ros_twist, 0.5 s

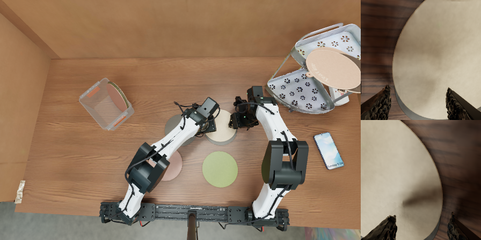R 388 -204 26, -4 28 -96, 16 -94 -29, 46. L 367 -72 33, 6 -28 -96, 17 -94 29, 49. Camera 152 -10 945, 27 7 -96, 3 -100 -6

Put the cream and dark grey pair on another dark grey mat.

right_twist: {linear: {x: 0.001, y: 0.000, z: 0.001}, angular: {x: 0.00, y: 0.00, z: 0.00}}
right_gripper: {position: 0.046}
left_twist: {linear: {x: 0.000, y: 0.002, z: -0.001}, angular: {x: 0.00, y: 0.00, z: 0.00}}
left_gripper: {position: 0.048}
